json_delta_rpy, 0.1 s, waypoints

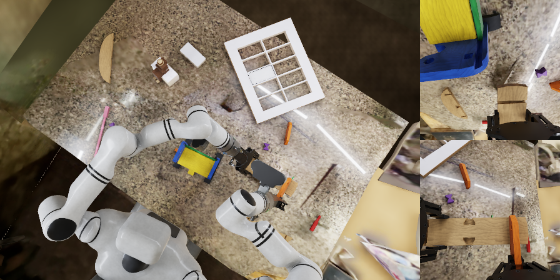R 328 -292 207, 21 -43 -88, -5 -90 43, 10. L 387 -179 141, -5 -65 -75, 100 -8 0, 50. Camera 292 -54 1163, 10 5 -99, 48 -88 1

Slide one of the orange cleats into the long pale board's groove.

{"right": {"position": {"x": 11.7, "y": -0.4, "z": 0.0}, "rotation": {"roll": 0.0, "pitch": -0.2, "yaw": 0.0}, "grip": 0.12}, "left": {"position": {"x": -0.5, "y": 0.4, "z": 0.2}, "rotation": {"roll": -0.2, "pitch": 0.0, "yaw": -0.5}, "grip": 0.12}}
